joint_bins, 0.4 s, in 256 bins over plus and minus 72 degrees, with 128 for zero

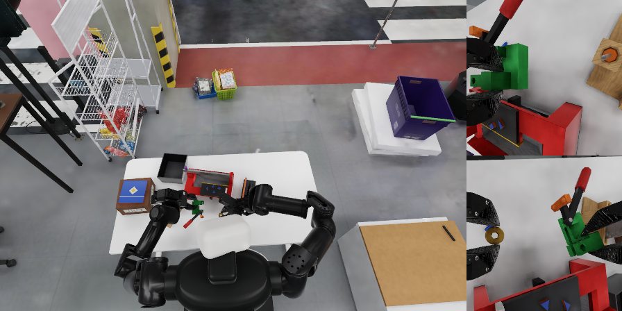R joints -70 -43 89 -116 -68 48 0, 376 17 83, 15 55 -82, 96 -29 -2, 27. L joints -14 34 -17 -121 145 -35 89, 429 154 134, 19 -45 -87, 98 -1 21, 26. Camera -113 -26 1424, 55 -2 -84, -4 -100 0

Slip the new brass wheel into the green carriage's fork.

118 143 127 144 141 130 155 0 116 133 115 136 141 113 128 43
